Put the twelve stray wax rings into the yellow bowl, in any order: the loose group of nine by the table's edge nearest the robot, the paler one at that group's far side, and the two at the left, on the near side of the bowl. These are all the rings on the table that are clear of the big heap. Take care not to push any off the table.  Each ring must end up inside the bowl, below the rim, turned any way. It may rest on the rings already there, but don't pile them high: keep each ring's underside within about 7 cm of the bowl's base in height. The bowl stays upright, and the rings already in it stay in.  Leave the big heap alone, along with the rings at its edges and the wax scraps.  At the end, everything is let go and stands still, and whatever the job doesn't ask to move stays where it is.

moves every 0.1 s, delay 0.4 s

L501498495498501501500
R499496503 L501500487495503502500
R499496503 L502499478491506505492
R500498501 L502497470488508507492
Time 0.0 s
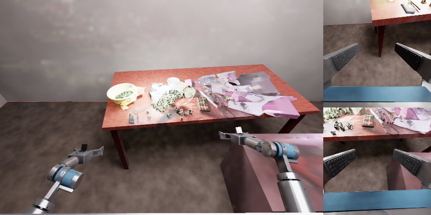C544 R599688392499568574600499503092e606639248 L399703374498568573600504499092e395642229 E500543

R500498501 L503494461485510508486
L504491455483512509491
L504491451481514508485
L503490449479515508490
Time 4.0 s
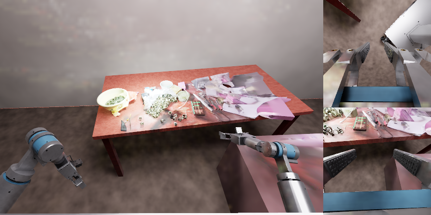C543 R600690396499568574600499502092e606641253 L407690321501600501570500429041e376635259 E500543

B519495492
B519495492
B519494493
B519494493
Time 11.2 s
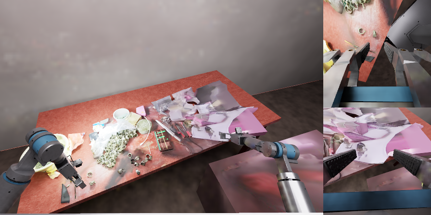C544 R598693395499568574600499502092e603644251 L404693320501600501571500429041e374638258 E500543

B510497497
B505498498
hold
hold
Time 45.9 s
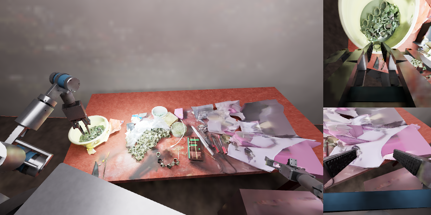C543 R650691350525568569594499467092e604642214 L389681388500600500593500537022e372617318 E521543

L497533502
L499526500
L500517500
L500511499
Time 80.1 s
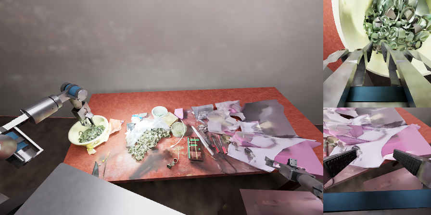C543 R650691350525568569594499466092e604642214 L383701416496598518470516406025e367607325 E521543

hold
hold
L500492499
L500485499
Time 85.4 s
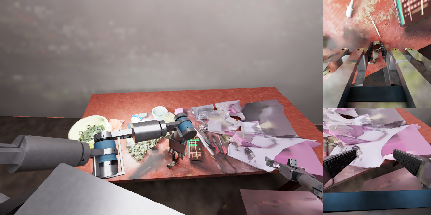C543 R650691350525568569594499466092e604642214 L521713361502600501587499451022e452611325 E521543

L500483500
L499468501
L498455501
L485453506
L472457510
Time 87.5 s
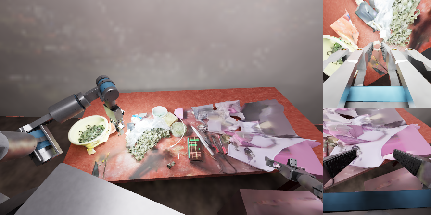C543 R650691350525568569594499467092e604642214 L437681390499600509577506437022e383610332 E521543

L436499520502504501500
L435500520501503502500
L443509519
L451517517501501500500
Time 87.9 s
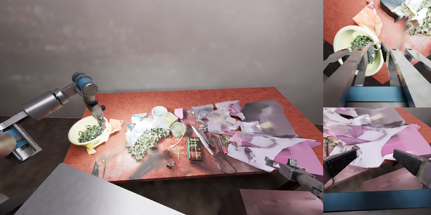C543 R650691350525568569594499467092e604642214 L409680399497599513571511431022e367603327 E521543

L468530512
L484541508e510516498
L493536505e512516500
L499528503
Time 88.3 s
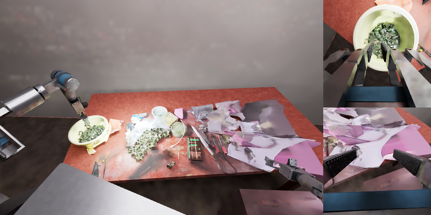C543 R650691350525568569594499467092e604642214 L383682408496599515568513428022e358597324 E521543

L500519502
L501512501
L500506501500501500514
L500503500500500500512
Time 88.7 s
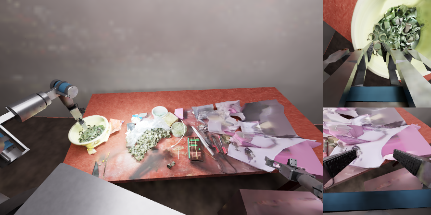C543 R650691350525568569594499467092e604642214 L375697411496599515568514428022e360601323 E521543

L500501500500500500508
hold
hold
hold
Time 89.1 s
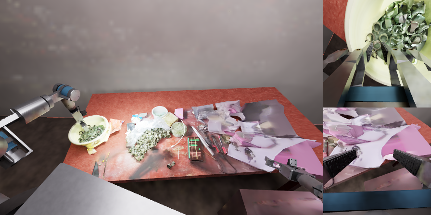C543 R650691350525568569594499467092e604642214 L375701412496599515567514427028e362603323 E521543

L501492499
L501484498
L502469497
L503456496
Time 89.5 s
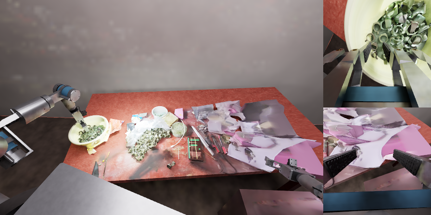C543 R650691350525568569594499467092e604642214 L375701412496599515568514428032e361603323 E521543

L517458491
L530465486
L545481481
L558493478499502500500
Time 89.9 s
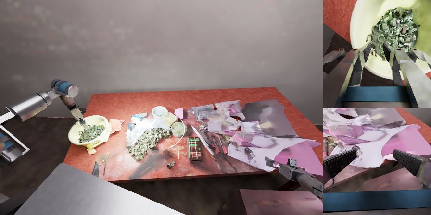C543 R650691350525568569594499467092e604642214 L377692410496599515567513427032e359601323 E521543

L561499476498503500500
L561500477498502500500
L563501477498502499500
L564502477497503499500
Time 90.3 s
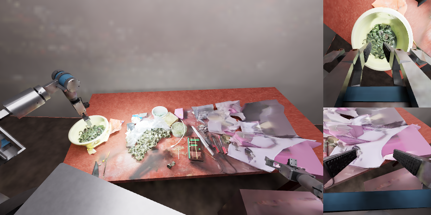C543 R650691350525568569594499467092e604642214 L392679404496599515568514428032e359599323 E521543

L562502478497503499500e541519511
L563502477497502499500e544519509
L565504476497502499500
L563504477498503499500
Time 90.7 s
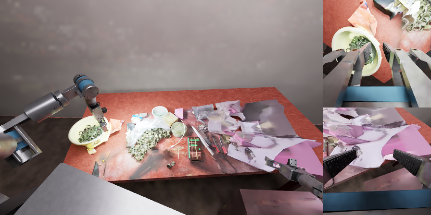C543 R650691350525568569594499467092e604642214 L418680394497599511566510425032e371606328 E521543

L565503476497503499500
L563503477497503499500
L563503477498503499500
L563504477498502500500
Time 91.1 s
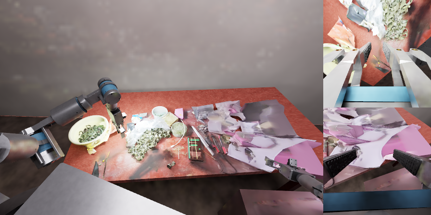C543 R650691350525568569594499467092e604642214 L446682383499600507564506423032e389613332 E521543

L564503476498502499500
L564503475
L563504477499501499500
L563505477
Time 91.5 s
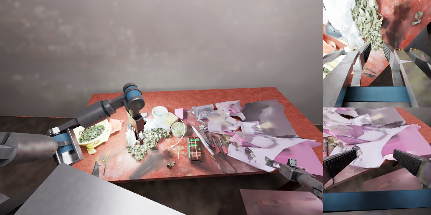C543 R650691350525568569594499466092e604642214 L473684373500600503561503421032e409615334 E521543

L555513480e548495487
L550520481
L530528488
L512533495
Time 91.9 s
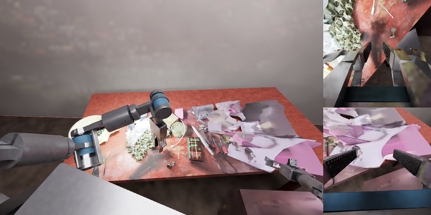C543 R650691350525568569594499466092e604642214 L499686363501600501560500420032e430615332 E521543

L503525498
L500516499
L501507500
hold
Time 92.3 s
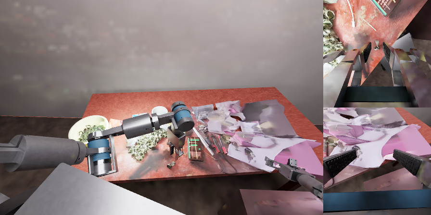C543 R650691350525568569594499466092e604642214 L517695357501600501560500420032e445614327 E521543

hold
hold
hold
L500505499
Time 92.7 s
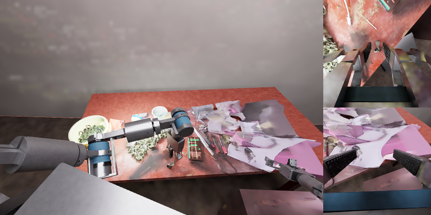C543 R650691350525568569594499466092e604642214 L517702357501600501560500420032e445615326 E521543

L501509497499498500500
L501513498
L501515500500499500500
L500515500
L500514500
L500510499
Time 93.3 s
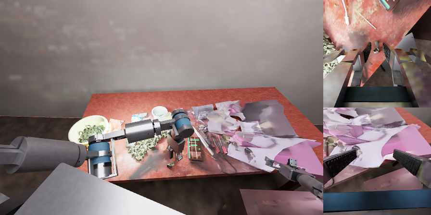C543 R650691350525568569594499466092e604642214 L517704357501600500561500420032e446615325 E521543

L500506499
L500502500500500500474
L500501500500500500474
L500501500500500500485
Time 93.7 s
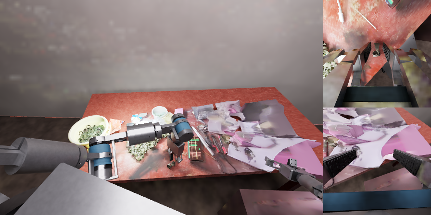C543 R650691350525568569594499466092e604642214 L517710357501600500562500421032e446616324 E521543

L500500500500500500494
L500500500500500500494
L500500500500500500494
L503493503
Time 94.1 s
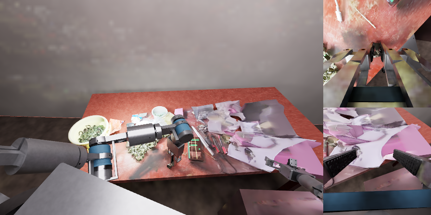C543 R650691350525568569594499466092e604642214 L517711357501600500562500421014e446616324 E521543

L506487505
L503470504
L500455502
L484456507
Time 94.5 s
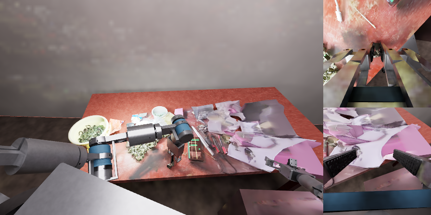C543 R650691350525568569594499466092e604642214 L517711357501600500562500421014e447616324 E521543

L470458511
L454472518
L444485522
L438492524
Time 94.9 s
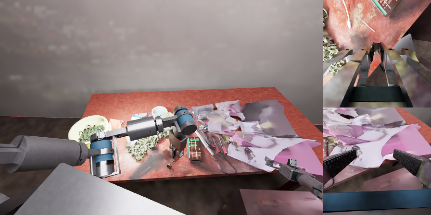C543 R650691350525568569594499466092e604642214 L518697357501600500561499421014e446613327 E521543

L437495523501499501490
L436495523
L437494523
L437495523501499501490
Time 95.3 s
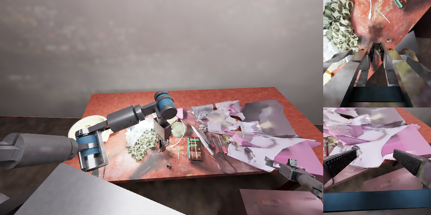C543 R650691350525568569594499466092e604642214 L498686366501600501561500421014e430615332 E521543

L436496524502499501490
L437495523
L437495523501500500490
L437495523502499501490
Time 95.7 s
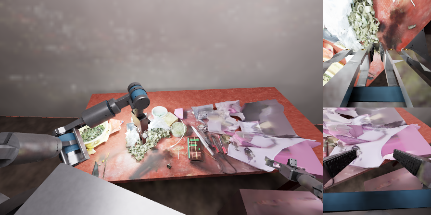C543 R650691350525568569594499466092e604642214 L471684376501600502561501421014e409615334 E521543

L437495523e463491492
L436495524501499500490
L438496523502499500490
L438497523
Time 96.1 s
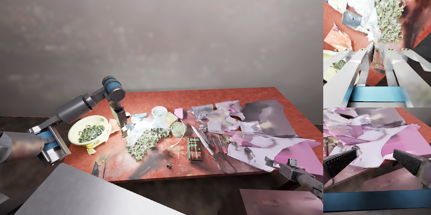C543 R650691350525568569594499467092e604642214 L444682386500600504561503421014e389612333 E521543

L438498523
L442505522
L448511521501499500490
L463525515
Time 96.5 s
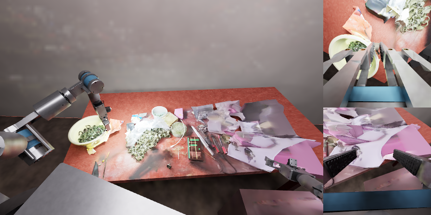C543 R650691350525568569594499467092e604642214 L417680396500600507561506421014e374607329 E521543

L478536509
L490533504
L498526502
L500519500
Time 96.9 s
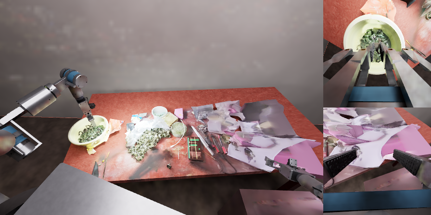C543 R650691350525568569594499467092e604642214 L393684406499600508561507421014e367602328 E521543

L500512500
L500506500500500500514
L500502500500500500512
L500501500500500500510
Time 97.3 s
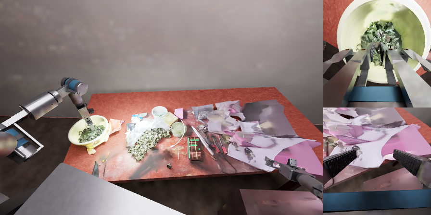C543 R650691350525568569594499467092e604642214 L389696408499600508562507422014e368604327 E521543

hold
hold
hold
hold
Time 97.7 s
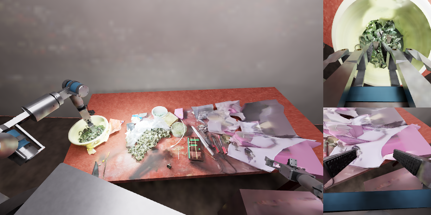C543 R650691350525568569594499467092e604642214 L389699408499600508562507422023e368605327 E521543

hold
L500492500
L500484499
L502471497
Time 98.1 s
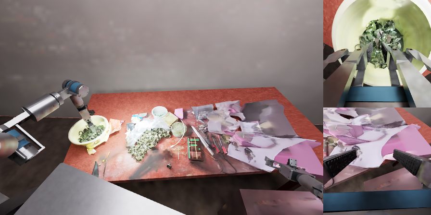C543 R650691350525568569594499467092e604642214 L389699408499600508562507422024e368605327 E521543

L504459496
L518463491500502501500
L532471485500504501500
L547485479500509500500
L555496474499513500500
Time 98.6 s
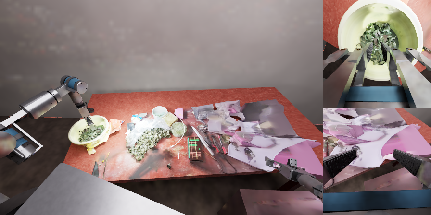C543 R650691350525568569594499467092e604642214 L391690407499600507561506421024e367604327 E521543

L559500474499517501500
L559502474499520501500
L559503474498522501500
L559503474498524501500
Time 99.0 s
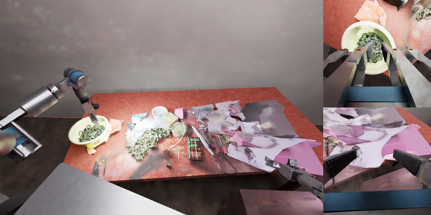C543 R650691350525568569594499466092e604642214 L406679400499600508554507416024e368603328 E521543

L559504474499525500505
L559504474499525500505
L559504473498525501505e539509508
L559503474498525501500e542507508
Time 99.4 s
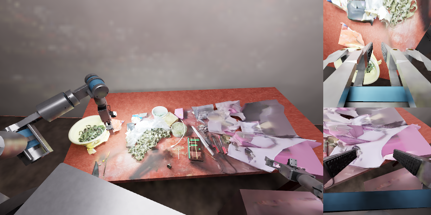C543 R650691350525568569594499466092e604642214 L431681388499600505525505403024e378608331 E521543

L560503474499523500500
L560504473499522499500
L559503474499519500500
L560503474499516500500
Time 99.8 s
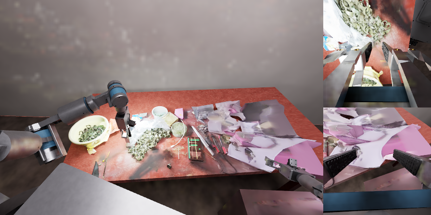C543 R650691350525568569594499466092e604642214 L457683376500600503487503401029e393611335 E521543

L560504474499512499500
L559505474500509500500e555509484
L552514477500505500500e551514477
L544524479
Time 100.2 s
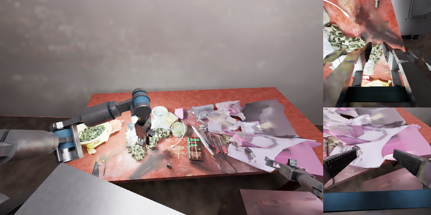C543 R650691350525568569594499466092e604642214 L482685365500600501457501410029e412612337 E521543

L526529487
L509532495
L503524498e505512485
L501515499e504511486
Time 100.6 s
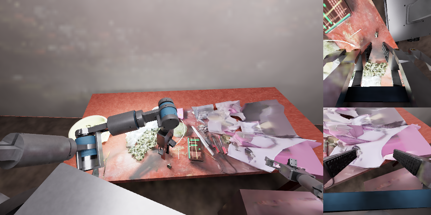C543 R650691350525568569594499466092e604642214 L506689355501600501447501415029e433615331 E521543

L501507499
hold
hold
hold
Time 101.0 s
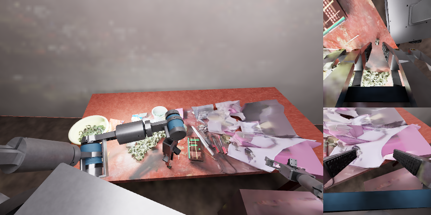C543 R650691350525568569594499466092e604642214 L510700353501600501447501415029e438618326 E521543

L501505500500503500506
L501509499500506500506
L501512499500506500505
L500515499499506500500
L500516499499503500500e503507491
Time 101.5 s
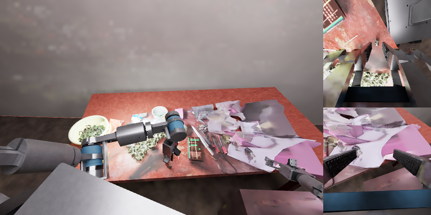C543 R650691350525568569594499466092e604642214 L511702352501600501446501416030e438619325 E521543

L500515500e504508489
L501510499
L500506500
L500503500500500500472
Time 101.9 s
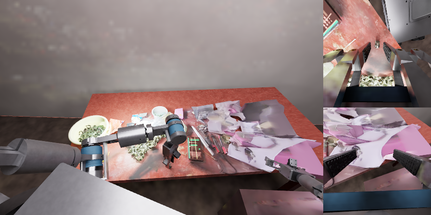C543 R650691350525568569594499466092e604642214 L511707352501600500439501421035e438620324 E521543

L500502500500500500472
L500501500500500500483
hold
hold
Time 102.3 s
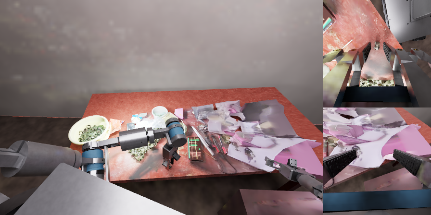C543 R650691350525568569594499466092e604642214 L511711352501600500439500421029e439621322 E521543

hold
L500492500
L500483500
L499469500
L497455501
L483455507
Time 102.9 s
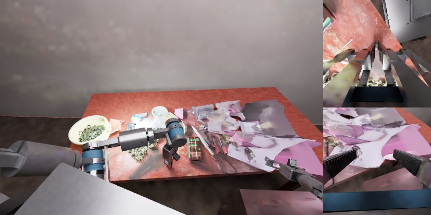C543 R650691350525568569594499466092e604642214 L511712352501600500439501421009e439622322 E521543

L470460512
L454473518500498500500
L443484523501497500500
L438491524501494500500
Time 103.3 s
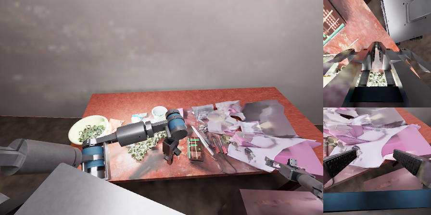C543 R650691350525568569594499466092e604642214 L510697352501600500438501421009e437620325 E521543

L437494524500491500500
L437495524500489501500
L438495523500487501500
L437495523501486500500
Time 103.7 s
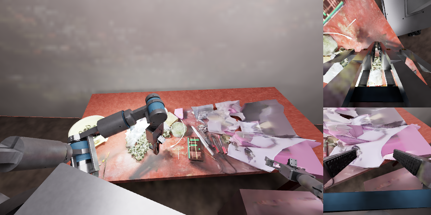C543 R650691350525568569594499466092e604642214 L490686360501600501442501419009e423620329 E521543

L437495524501484500500
L438495524500483500500e467498492
L437494524500482500500
L438494523501483500500
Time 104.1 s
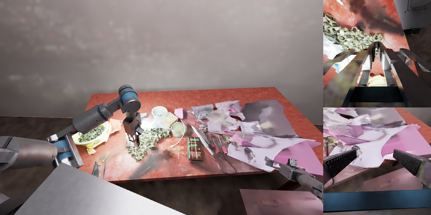C543 R650691350525568569594499466092e604642214 L463683371501600501456501410009e404620329 E521543

L438494524501483500500
L439496523500483500500
L438497523500484500500
L438498523501486500500
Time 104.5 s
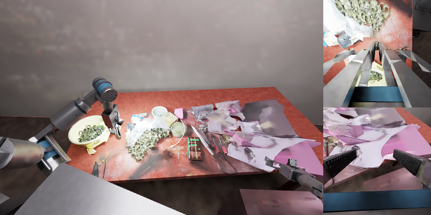C543 R650691350525568569594499466092e604642214 L436681381501600502481502402009e388619326 E521543

L438499523501487500500
L444506521500489500500
L450513519500491500500
L465527514500494500500
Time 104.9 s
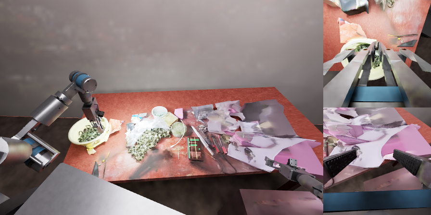C543 R650691350525568569594499466092e604642214 L409680392500600503505503400009e377615324 E521543

L481537508
L493533504
L498527501
L500519500
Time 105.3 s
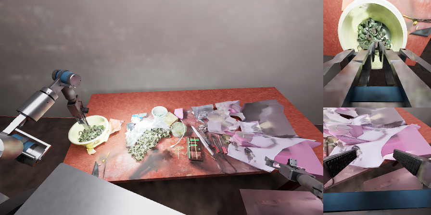C543 R650691350525568569594499467092e604642214 L386684400500600503520503402009e371610324 E521543

L500512500
L500506500500499500512
L500502500500500500512
L500501500500500500509
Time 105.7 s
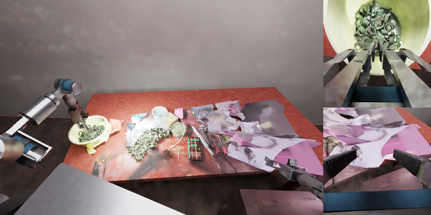C543 R650691350525568569594499466092e604642214 L382697402500600503522503402009e371612323 E521543

hold
hold
hold
L500491500
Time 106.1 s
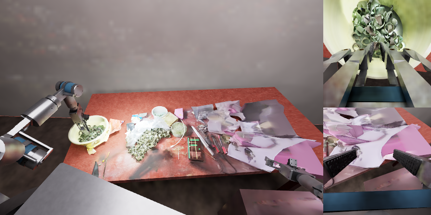C543 R650691350525568569594499466092e604642214 L382700402500600503522503402018e372612323 E521543

L500483500
L500468499
L500455498
L499455485
L500458472
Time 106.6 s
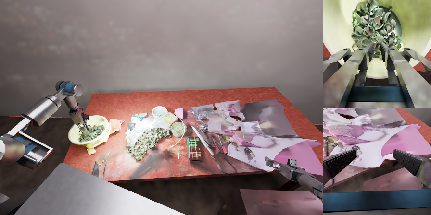C543 R650691350525568569594499466092e604642214 L383698401500600503521503402019e372612323 E521543

L500474457
L500488447
L500494445499500500500
L499498444
